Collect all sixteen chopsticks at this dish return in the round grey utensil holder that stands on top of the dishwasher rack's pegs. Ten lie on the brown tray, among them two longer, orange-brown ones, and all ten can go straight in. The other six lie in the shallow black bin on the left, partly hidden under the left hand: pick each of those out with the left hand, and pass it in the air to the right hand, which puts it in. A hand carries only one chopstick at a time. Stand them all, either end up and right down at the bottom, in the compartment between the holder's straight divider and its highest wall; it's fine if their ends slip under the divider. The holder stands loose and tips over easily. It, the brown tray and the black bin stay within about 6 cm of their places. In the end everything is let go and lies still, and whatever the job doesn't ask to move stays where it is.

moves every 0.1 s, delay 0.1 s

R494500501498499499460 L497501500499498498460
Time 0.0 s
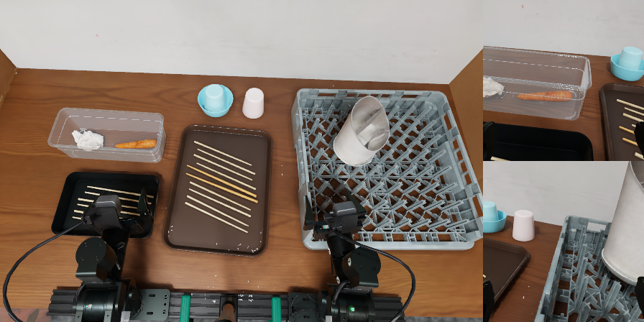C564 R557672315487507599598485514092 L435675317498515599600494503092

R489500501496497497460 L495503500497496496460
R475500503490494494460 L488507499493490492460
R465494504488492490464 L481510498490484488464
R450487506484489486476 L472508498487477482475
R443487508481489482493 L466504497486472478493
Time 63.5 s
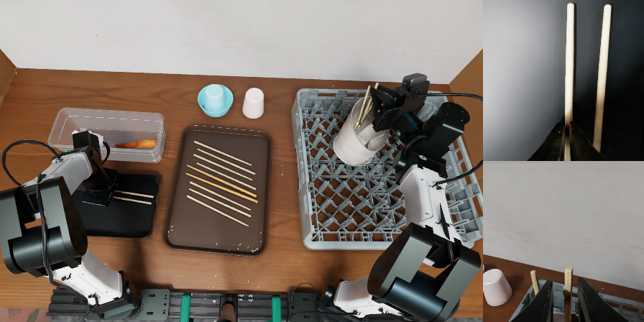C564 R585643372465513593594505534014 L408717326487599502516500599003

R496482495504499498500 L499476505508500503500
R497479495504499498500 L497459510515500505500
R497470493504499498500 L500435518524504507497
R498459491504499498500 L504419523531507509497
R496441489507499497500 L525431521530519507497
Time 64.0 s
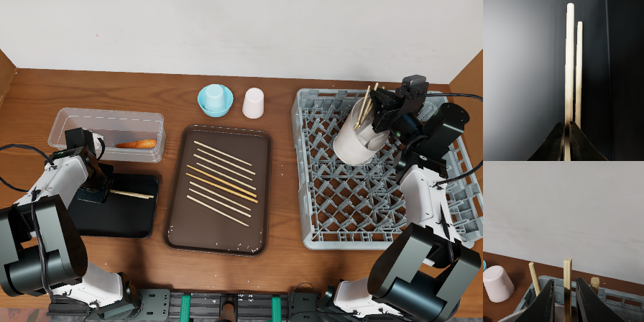C564 R585644371465516592594508534013 L407706329482597516516487598003

R493426486510498496500 L544448518527531506497
R473437480511495496500 L559464514523540505497
R455454474511492497500 L563468513521543505497
R442475471509490499500 L564467513523544505498
R435491471506489501500 L565466513524544506497
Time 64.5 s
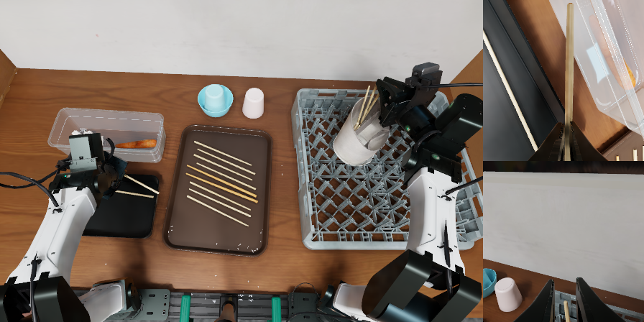C564 R579629366462511592593503537013 L424688336489583554551458575003

R437500473505489503517 L567467511525543506497
R439502473505490504517 L569467510526543507498
R441503473505490504509 L569468508528542507497
R443505473505491504500 L568468506529541507498
R445506474505491504500 L568470504530540507498
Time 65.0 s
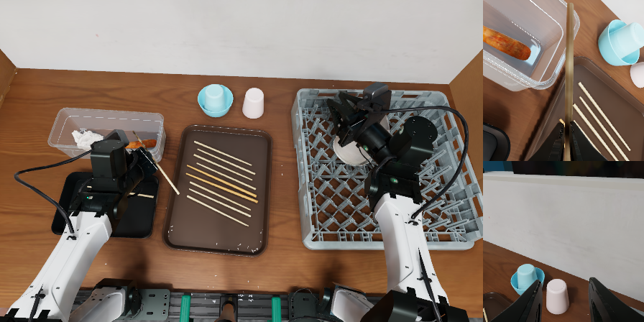C564 R552633356446505584584502554029 L448677343518560578581446523003

R446508475505491504500 L569470503531539507497
R447509476505491504500 L570473502531538507497
R448510476504491505500 L569479500531537508498
R450508481504493504500 L568482499532536507497
R451505486503494504500 L568482498533535507498
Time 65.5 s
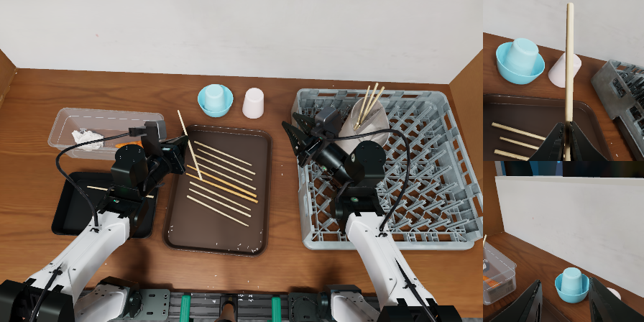C564 R528641346431498573573501569029 L474666350552524582581454462003

R458501498503497504500 L567484496533534506497
R465502509501499503500 L567481496534533506498
R474501517499502502500 L559475497533529504498
R479491520501503502500 L552472497531526503498
R482478521505503503500 L538476494525520502498
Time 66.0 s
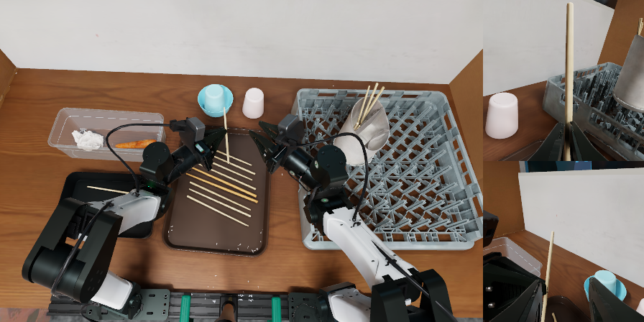C564 R511647346426498567567502574029 L498663353579497561560481422003

R482476520506503503500 L529479493519515502497
R485478516505503503500 L518482491514510502498
R488479512504503503500 L512481492511507501498
R494479507505502503500 L508481493510505500498
R496479505505502502500 L507482494509505500498
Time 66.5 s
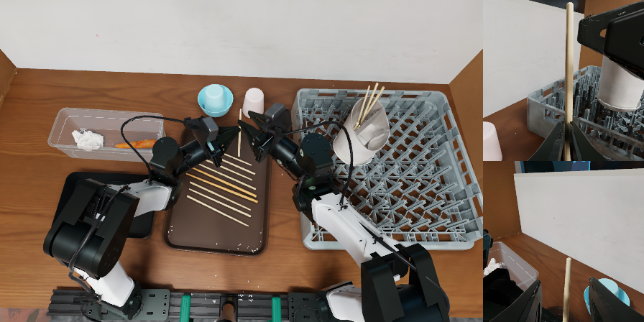C564 R505646352427498568568502573029 L505661353586491551550493414003

R497481503504501502500 L507482494508504500498
R497481503504501502500 L507483495508504500498
R497482502504501502500 L506485495506503499498
R497483502504501502500 L503488496505502499498
R497486501503501502500 L501493497
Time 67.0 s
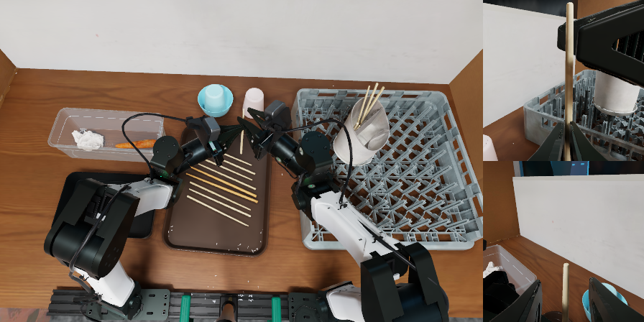C564 R505644352427496568568501573029 L507659352587488547547497412003

R498491500 L500494499
R500494500 L500495499
R500496500 L500495499
R500496500 L499496499
R500496499 L499496500
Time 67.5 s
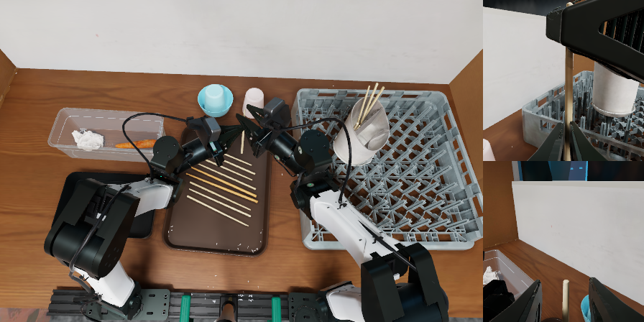C564 R504642353428494569569501572029 L507658351588488546546499411003

R500498499 L499496500
L499497500
hold
hold
hold
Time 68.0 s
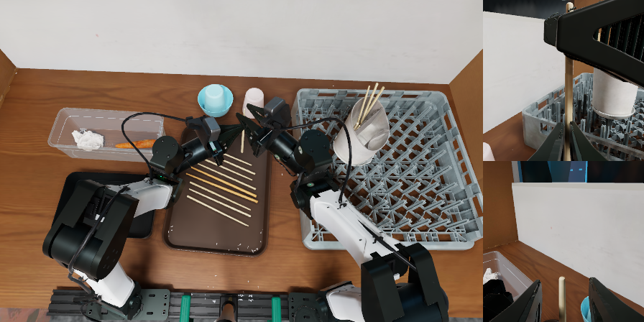C564 R504642353428494569569501572029 L507657351588487546546499411003

hold
R500499499500500500470
R500499499500500500470
R500499499500500500491
hold
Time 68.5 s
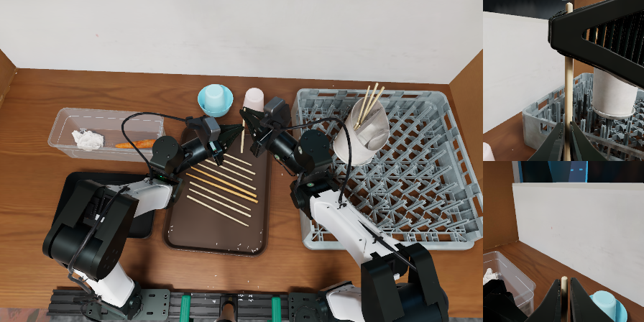C564 R504642353428494569569501573005 L507657351588487546546499411003

hold
hold
L500501500499500500517
L500501500499500500517
L500501500499500500512
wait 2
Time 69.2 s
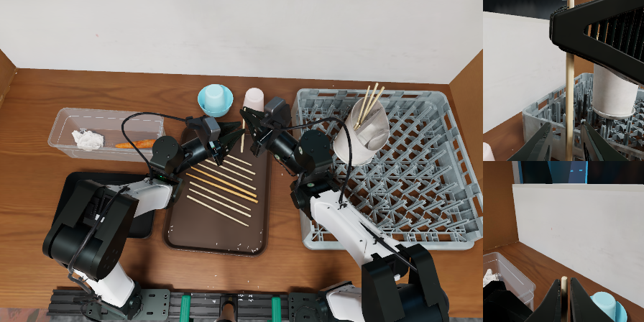C564 R504641353428493569569501572005 L507657351588487546546499411019

hold
R502499501 L495501497
R504497501 L489502495
R511489502500502500496 L475507488497499500500
R515481502500503500496 L461514482494497501500
R524470503500505500496 L452519484483489501500
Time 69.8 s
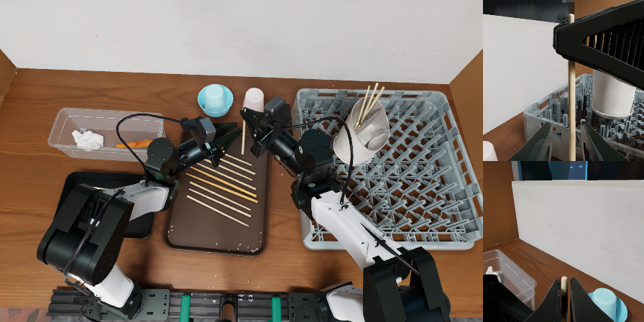C564 R505641352428496569569502572005 L503656349587487547548499412019

R530463505500506499496 L450521488474482500500
R537455506501507499496 L448520492470477499500
R540451506501507499496 L444520497469473499500
R541450505501507499496 L441522499469470499500
R540449504501507499496 L440523500469468499500
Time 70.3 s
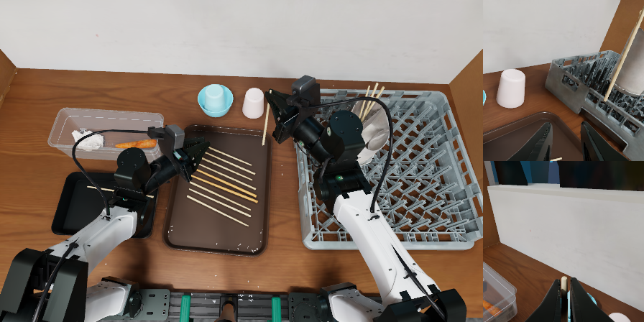C564 R519626355437500578578504563005 L483663344574512566566469432019

R540450503500506499496 L440525500470467498500
R540451504500506498496 L440524502471466497500
R540452504501506498496 L440518504473464497500
R540453506501505498496 L439514505475464497500
R543462512499505497496 L438514505476463497500
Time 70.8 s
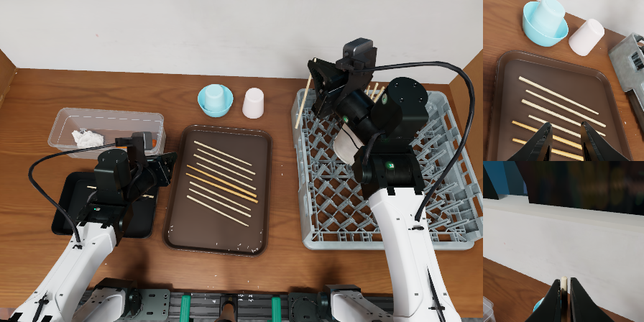C564 R538604356449502586586504551005 L460674340543548576584448485019

R545470518497505497496 L438517504476462497500
R548481524497505497496 L439521502476461496500
R550484526497504497496 L439526501476460496500
R552492529497503498496 L439528500476459496500
R552497531497502498496 L439528499477458496500
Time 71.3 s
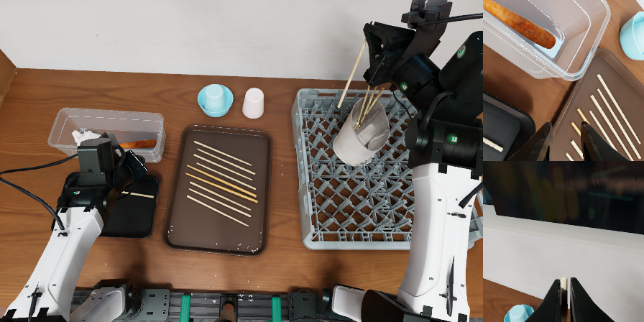C564 R559589362460505592592504540005 L438682339511574567575449543019

R547505530497501498496 L439528498478458496500
R543509529497500498496 L440529496478457497500
R535511525497499499496 L443534494477459497500
R530511522 L446539493476460498500
R521511517498498499496 L461547490477470498500
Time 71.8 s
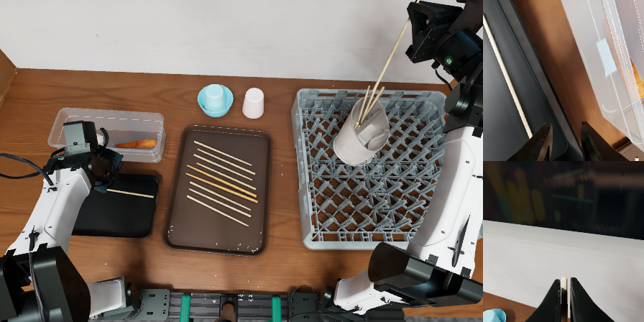C564 R577587372466508594594503534005 L416692337488592538537469588019

R515511513498498499496 L475553489479480499500
R509511510498498499496 L487545488483489499500
R507511508 L492534490487494499500
R507512508498498500496 L493519494492496501500
R507513508498498500496 L494512496495497501500
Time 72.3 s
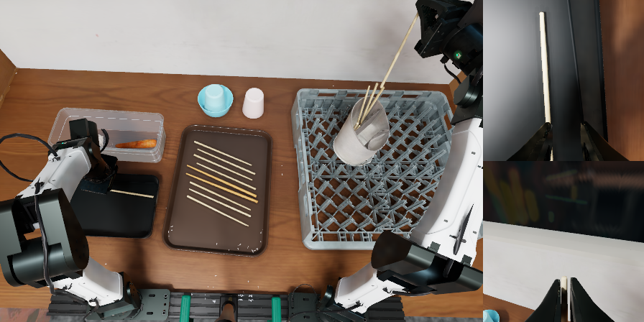C564 R581586374467508594594502533005 L410707334486598514517488598019

R507513508498498500496 L494510496496498502500
R507513508498498500496 L495510496496498501500
R505512508 L495510495496498501500
R503508505 L495510495496498501500
R500502501 L495509496496499501500
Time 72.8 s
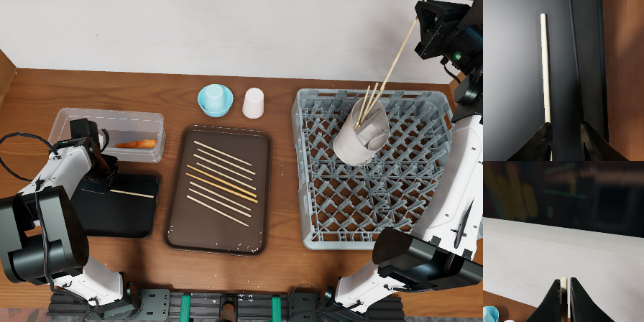C564 R582589376465510593594503534005 L410708334486598513516490598019

L497505497
L498502499
hold
hold
hold
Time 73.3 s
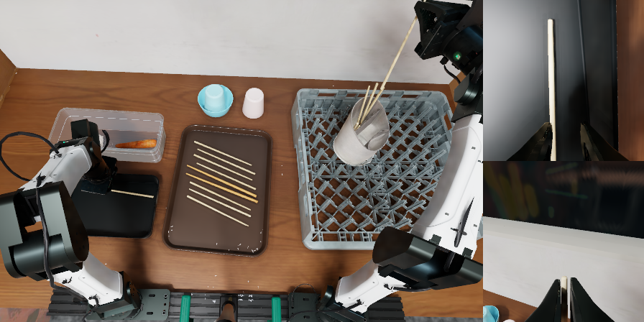C564 R582589376465509593594503535005 L408710334485598510515492599019

hold
R501506500 L501504498
R501511500 L501507497498500499500
R500523499 L502513494495500499500
R497527494 L503519492493499498500
R495534490 L503518492494499498500
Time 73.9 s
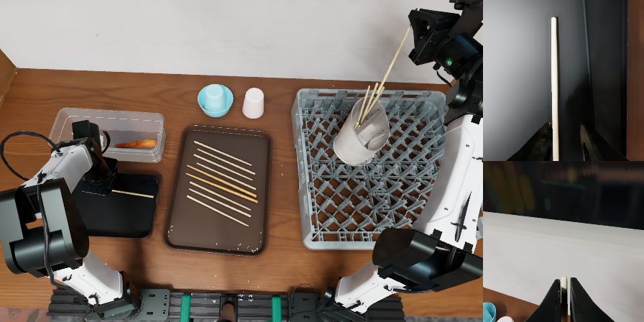C564 R584598378465511593594504535005 L408712333485599507515495599019

R495541489 L503515493495500498500
R497546489 L503511494496500499500
R499549489 L503511495496500499500
R500546488 L502507496
R501543486 L502505497
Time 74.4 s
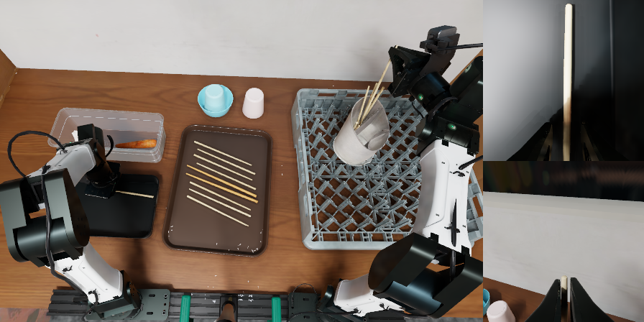C564 R584619376465510593594503535005 L409717331487599502515500599019

R500539486 L502505497
R500537487 L502505497
R499529488 L502505497
R499523489 L502505497
R498514491 L502505496
